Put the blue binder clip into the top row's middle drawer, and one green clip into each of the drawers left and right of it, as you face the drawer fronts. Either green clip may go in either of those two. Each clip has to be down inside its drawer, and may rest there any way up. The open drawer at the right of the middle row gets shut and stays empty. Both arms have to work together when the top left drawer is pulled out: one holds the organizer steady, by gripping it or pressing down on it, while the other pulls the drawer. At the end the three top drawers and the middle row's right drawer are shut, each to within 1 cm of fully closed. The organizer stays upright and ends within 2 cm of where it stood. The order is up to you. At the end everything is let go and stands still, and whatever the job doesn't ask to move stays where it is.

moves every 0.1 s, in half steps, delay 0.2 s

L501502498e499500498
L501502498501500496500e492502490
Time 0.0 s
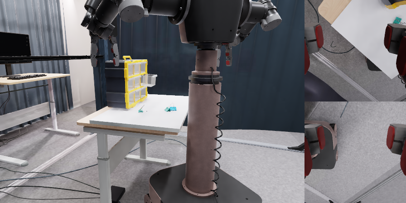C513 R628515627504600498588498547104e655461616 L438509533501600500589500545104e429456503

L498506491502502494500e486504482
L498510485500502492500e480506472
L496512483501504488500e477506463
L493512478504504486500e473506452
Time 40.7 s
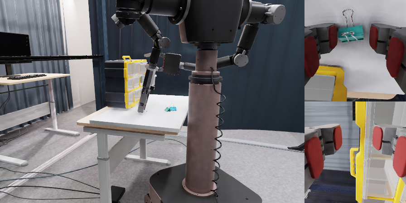C513 R488505635405487527487599501053e638503579 L485579555475597500487497401044e477439527

R516500496
R522500493
R527500492
R527500492 Le492510500
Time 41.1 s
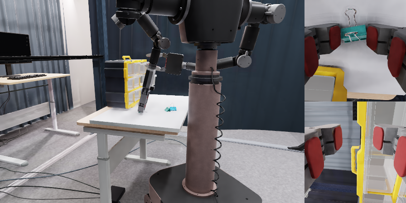C513 R493505634405487527486599501054e643505577 L485579555475597500488497401040e477440527

R516500496 Le492512500
R516500496 L502490499
R522500493 L500476500
R527500492 L501472502
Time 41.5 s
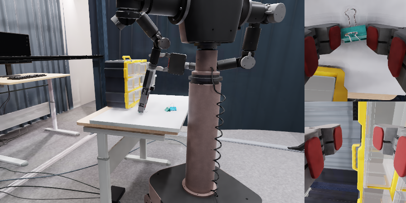C513 R497505632405487527487599501054e648507575 L486579555476597500487497401040e476439527

R527500492 L501472502
R526500494 L501472502
R527500492 L503472503
R520502495 L501478502
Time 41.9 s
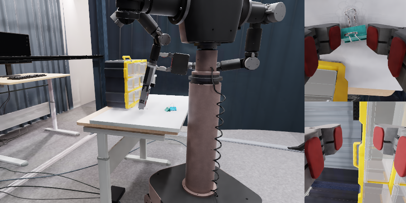C513 R503505631405487527487599501054e653508573 L486573555476597500488497401040e475436526

R509512498 L501480502
R500524500 L503474503
R498528501 L503472503
R498528499 L503472503
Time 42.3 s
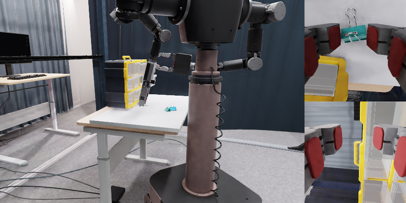C513 R505507630405486527486599501054e655508573 L487568555476597500488497401040e475432526

R500520500 L501480502
R511508499505500497500 L503480503
R522504495507500496500 L508474502500502500500
R524502494507500498500 L509472504
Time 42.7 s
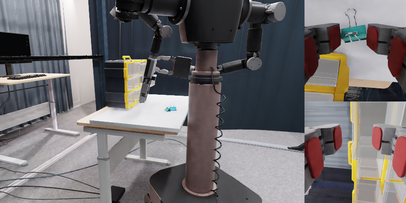C513 R505510630405486527486599502054e656508574 L488563555476597500488497401040e474429525

R524504494507498498500e531496508 L507472504
R524502494507498496500e532494512 L508474502501502498500
R522502493507498496500 L507476504
R515504498517496492471 L507474506
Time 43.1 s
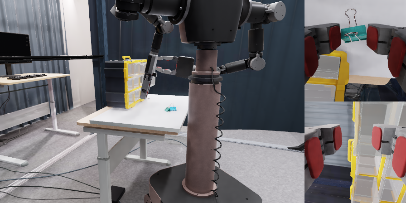C513 R511510629404487525489599508054e661507575 L490558555476597500486497401040e474426524

R508510502528496487472 L509474504502502501500
R503504503519498490500 L505484503
R503504503519496490500 L505484503501502498500
R505508503530494487500 L509476504
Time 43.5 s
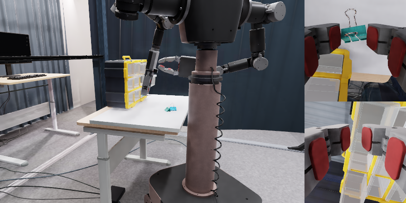C513 R513513629403491522495598520027e665506579 L491553556477597501486498401040e474424524

R503506505519496490500 L505482503
R503504503519496490500 L505482503502502501500
R506508502530494487500 L507476504
R503506503519496490500 L505484505
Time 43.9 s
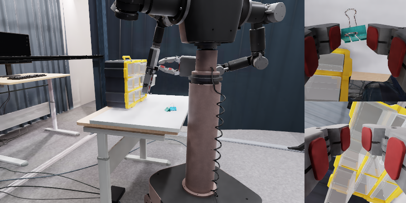C513 R514514629402496517502593537025e667503583 L493549556477597501485498401040e474422523

R503504503519496490500 L503484505501502498500
R506508502528494487500 L505474505
R503506503519498490500 L503482505
R503504503519498490500 L503482505501502498500
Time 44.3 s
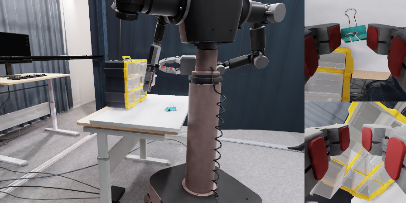C513 R515516630401502513508584554025e669500588 L494545556478597501483498401040e474420522

R506506502528494487500 L503474505
R503502503521496491500 L501482504
R503504503521496491500 L501482504
R505508503528494487500 L503474505500502500500
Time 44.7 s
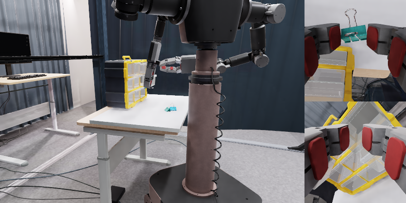C513 R516517630401508511513573567026e671497592 L495542556479598502482498402040e474418522

R503504503519496490500 L501482504
R502504501519496490500 L500482506502502499500
R505508503528494487500 L500474506
R503502503519496492500 L499482504
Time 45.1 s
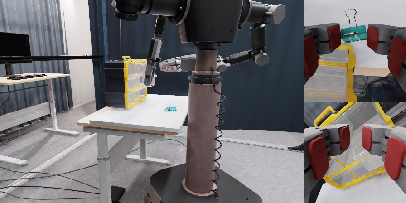C513 R516518631401514509516560579026e672494595 L496537557479598502481499402040e474416521

R503504503519496490500 L499482504
R506508502531494485500 L500474506501502498500
R503504503521496491500 L500482506
R503504503519496492500 L498482506
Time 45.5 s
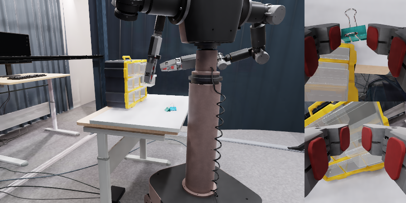C513 R518520631403522509517542589025e673490598 L496533558480598503480499402040e473414520

R505508503528496487500 L498474506
R502504501519498490500 L498482506
R502502501519496492500 L498482506500502500500
R505506503528494487500 L498474506
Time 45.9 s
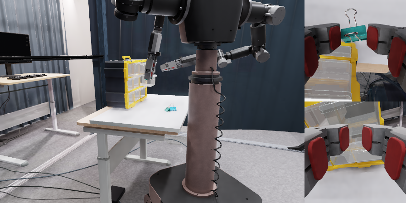C513 R518521632404527510518527595026e674487601 L496529558480598503480499402040e473413519

R504504501519496490500 L498482506
R498510499509498496500 L497480505502502499500
R495522503507498498500 L496474507
R495526503505498497500 L496470509
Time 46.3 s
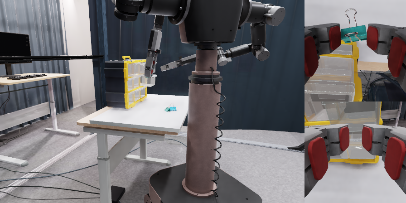C513 R519522632406532512516512598026e674485603 L497525559481598504479499402040e473411518

R495526503505500497500 L498470508501502498500
R495524503507500498500 L498472508
R496524501507498498500 L496472507
R496526501507498496500 L497470505500502500500
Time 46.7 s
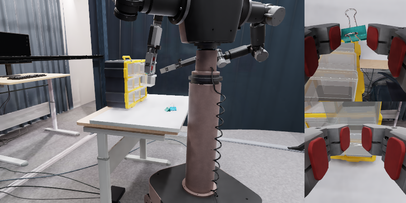C513 R518527633406533513516506599026e672487602 L497519560482598504477500403040e473409517

R496522501505500497500 L497474505
R496522501 L496476507501500498500
R493526502 L494474509501502498500
R493526502 L492472508
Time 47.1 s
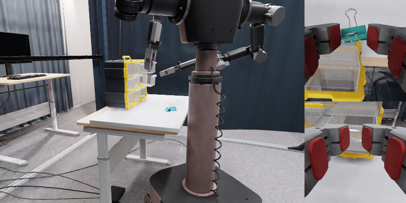C513 R517533633407534513515503599025e670489600 L497514562482598504476500403040e473408516

R494526500 L492472508
R494526500 L494472509502502499500
R493526502 L494472509
R493526502 L492470508
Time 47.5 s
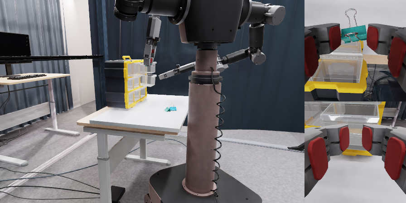C513 R515538634407534513515503599026e667493598 L496508563484599505474501403040e474406516

R494524500 L492474508
R494522500 L490478508501502498500
R493526502 L487476509
R496518501 L488482507e503494497
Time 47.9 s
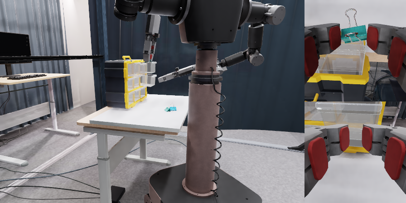C513 R514544634407534513515503599026e664495596 L495503565484599506473501404040e474405515

R498506499 L485484509
L480480511
L480480513500502500500
L480482513
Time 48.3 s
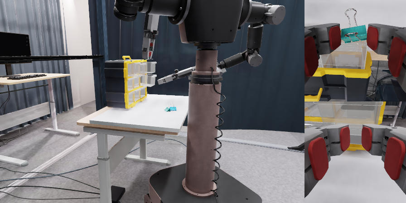C513 R513546634407534513515503599026e662496594 L493499567485599506472501404040e475404514

L483484510
L479490511501500498500
L474494514
L472494513
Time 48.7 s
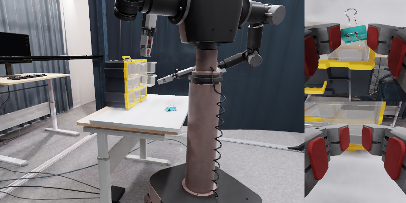C513 R513546634407534513515503599025e662496594 L490495570486599507470502405040e475405514

L474496512
L477496509
L478496507498500499500
L480498507
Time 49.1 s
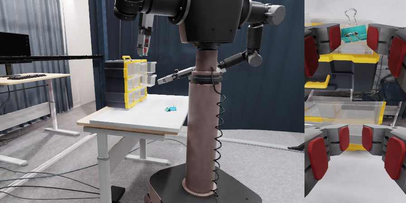C513 R513546634407534513515503599026e662496594 L486494573486599507471503404040e475406515

L481498508
L482498506
L483500502
L483500502
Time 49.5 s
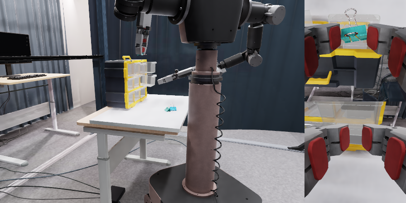C513 R513546634407534513515503599026e662496594 L483493576487599507470503405040e476407516

L485498502
L487502501
L488506499498500499500e488500499
Re496506493 L488506497e486500498
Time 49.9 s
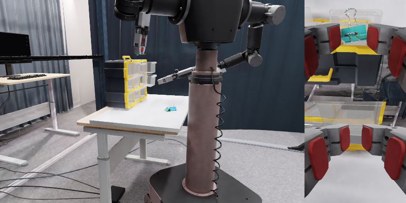C513 R513546634407534513515503599025e662496594 L481493577486599507470502405040e477408517

Re496506493 L488504497e484500498
L488504497
L488506497e486500498
L490504497
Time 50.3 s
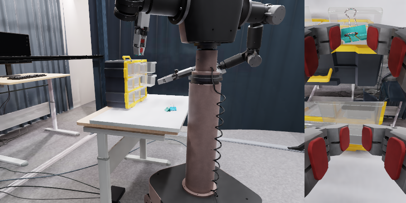C513 R513546634407534513515502599025e662497594 L480494577487599506469502405040e477409517

L491504496
L491506496e484500498
L491506496
L491506496e484500498
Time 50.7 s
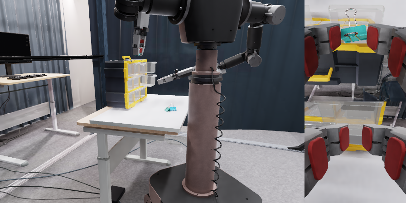C513 R513546634407534513515502599026e662497594 L479495578487599507469502405040e476409517

L491504496
L493504496
L491506496
L491506496e482500497
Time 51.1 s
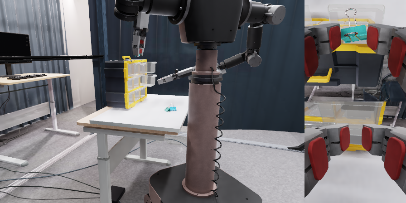C513 R513546634407534513515502599026e662497593 L479496578487599507469502405040e476409517

L491506496
L493506496e484498498
L493502494
L493500494e486498496
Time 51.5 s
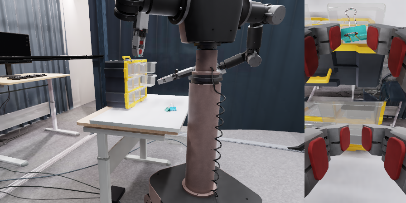C513 R513546634407534513515502599025e662497593 L478497578487599507469502405040e475409518

L493502496
L493502496e488498497
L497500497e488496497
Le488496497
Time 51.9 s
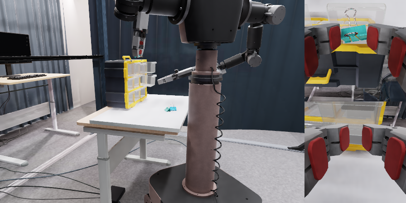C513 R513546634407534513515502599025e662497593 L478497578487599506469502405040e475410518

Le490496497
Le490496497
Le491496496
Le491496496
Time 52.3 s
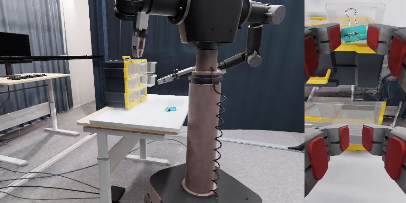C513 R513546634407534513515502599026e662497593 L478497578487599506469502405040e475410518

Le491496496
Le491496496
Le491496496
Le491496496
Le491496496
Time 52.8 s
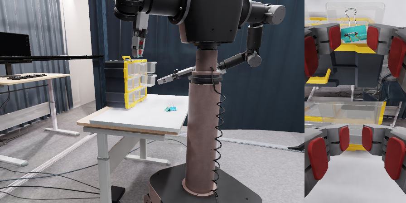C513 R513546634407534513515502599026e662497593 L478497578487599506469502405040e475410518

R489500503 L498510499e486498496
R478500507 L496520499e482502497
R473498508 L497522497
R472496505 L499522498
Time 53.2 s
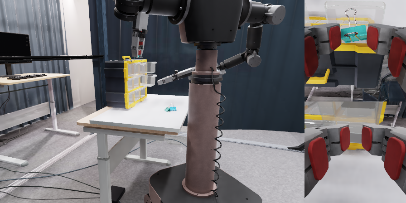C513 R512548635407535513515503599026e659497593 L478499577487599506470502405040e473410517

R472496505 L499520498
R472498505 L497520497498500499500
R471498507 L496522499
R476498506 L498520499
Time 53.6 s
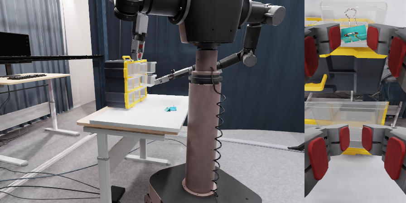C513 R506547636407535513515503599025e653496594 L477503577487599505470501405040e470411518

R476498506 L499518498498500501500
R474498506 L500518500
R474496506 L502518501
R474498506 L500518500
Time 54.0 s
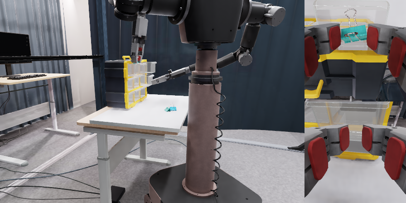C513 R500547637407535513515503599026e647495595 L477507577486599504470500405040e470413518

R476498506 L501516498498500499500
R476496506 L501512498
R474498506 L500512500
R472496505 L500512500
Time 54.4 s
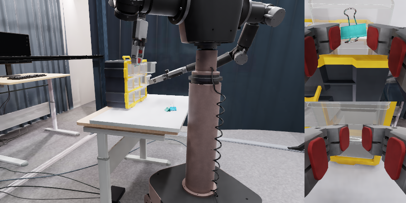C513 R495547638407535513515503599026e640493595 L477511577486599504470499405040e469414519

R472496505 L500512500
R476498504 L500510500
R487498501 L500506500
R496498501
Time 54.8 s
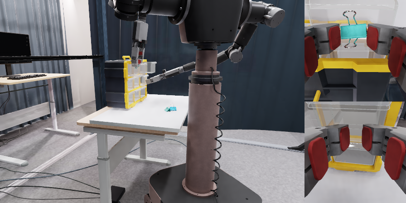C513 R489547639407535513515503599026e634491594 L477513577486599504470499405040e469415519

R495498503
R493500502
R491500502 L498498499500500500513
R491498502 L498494499500500500513
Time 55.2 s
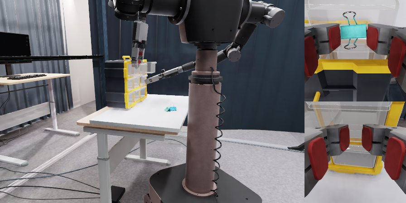C513 R488547640407535513515503599026e631489594 L477513577486599504470499405040e469415519

R496498501 L500496500
R502500501
R514500495
R522500493
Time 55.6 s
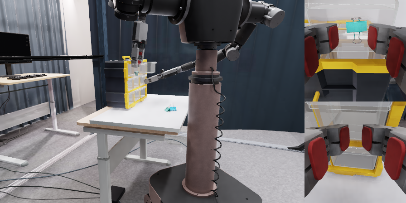C513 R487546640407534513515503599026e631489594 L477513577486599503470499405051e469415519

R516502496
R517504496 L500488500
R523500491 L501476498
R527502492 L502472501
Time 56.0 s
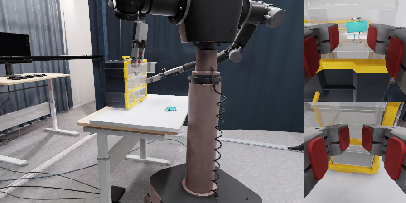C513 R490545639407533513515503599026e636491595 L476512577486599503470499405052e469415519

R529502493 L501472502502500501500
R529500493 L502472501
R520502495 L500480500
R507502498 L502482501502500499500
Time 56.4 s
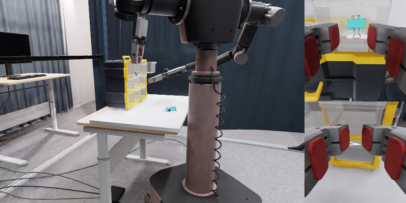C513 R496545638407534513515502599026e642494595 L477506577486599504470500405051e470412518

L504476499e498482491
L504472499
L504474499502500499500
L515482498
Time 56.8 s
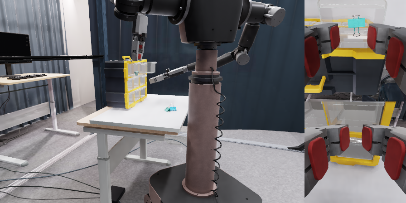C513 R497545638407534513515502599026e644494595 L478501577487599505470501405051e471410517

L522486495501500496500
L521490497
L521498497499500498500
L526504494499500496500
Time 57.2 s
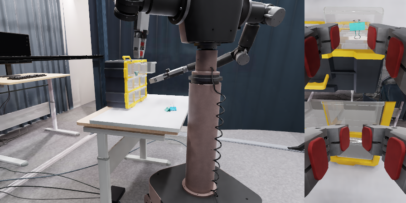C513 R497545638407534513515502599026e644494595 L481498576489599506470502405051e472408517

L526506494
L526504494499502498500
L526504494499502496500
L526504494
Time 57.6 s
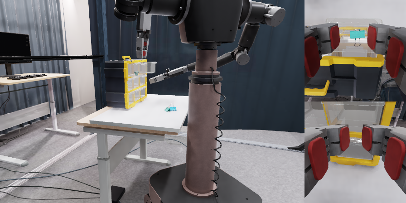C513 R497545638407534513515502599026e644494595 L487499575492600505470502405051e473408517

L524504494499500496500
L522504495
L520510495
L520514495499500498500
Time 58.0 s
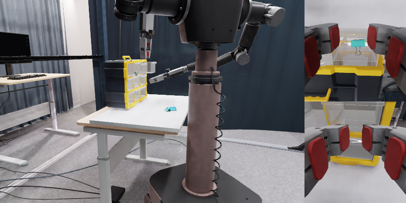C513 R497545638407534513515502599026e644494595 L492500574495600505470503405051e474408517

L517514496
Re496504493 L515512498499500498500
Re494504492 L509514498
L504516499
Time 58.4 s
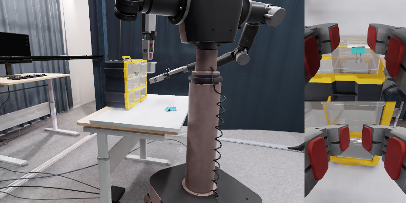C513 R498545638407534513515502599026e644494595 L496502573496600504470503405051e474409517

L502516499
L501514498
L501512498
L502510501
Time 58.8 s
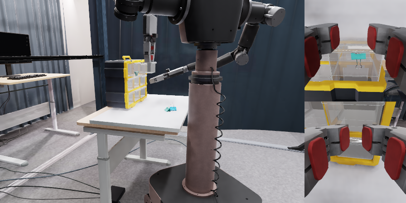C513 R498545638407534513515502599026e644495594 L497506573496600504470503405051e474410517

L502510501
L501510498
L501508498
L500506500
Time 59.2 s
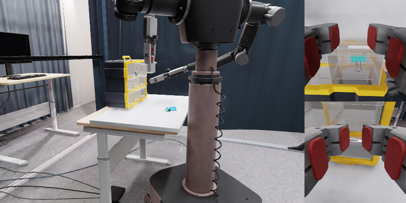C513 R498545638407534513515502599026e644495594 L498508572496600504470503405051e473410518

L499506502
L500506500
L498506499
L498504499
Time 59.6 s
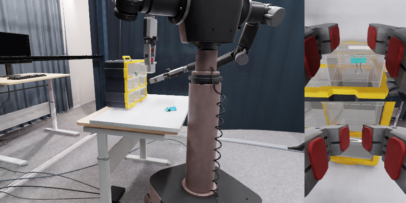C513 R498545638407534513515502599026e644495594 L498509573496600504470503405051e473411518

L500504500
L500504500
L500504500
L498504501
